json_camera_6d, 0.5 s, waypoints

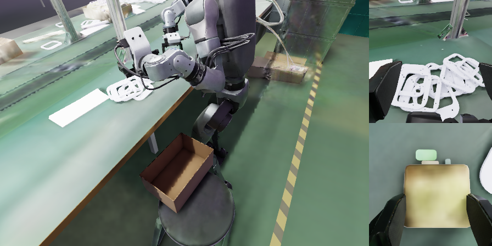R -46 -273 817, 13 91 38, -97 19 -12, 54. L -159 -197 579, -55 -39 74, 81 -48 35, 82. Camera 424, -4 -68 -73
{"right": {"position": [-0.046, -0.273, 0.817], "rotation": [0.187, 0.357, -0.915, -0.974, 0.191, -0.124], "gripper": 0.054}, "left": {"position": [-0.159, -0.197, 0.579], "rotation": [-0.220, -0.789, -0.573, 0.807, -0.477, 0.347], "gripper": 0.082}}

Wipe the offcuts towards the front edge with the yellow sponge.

{"right": {"position": [-0.027, -0.236, 0.779], "rotation": [-0.063, 0.365, -0.929, -0.998, -0.009, 0.064], "gripper": 0.013}, "left": {"position": [-0.159, -0.197, 0.579], "rotation": [-0.219, -0.790, -0.573, 0.808, -0.476, 0.347], "gripper": 0.082}}
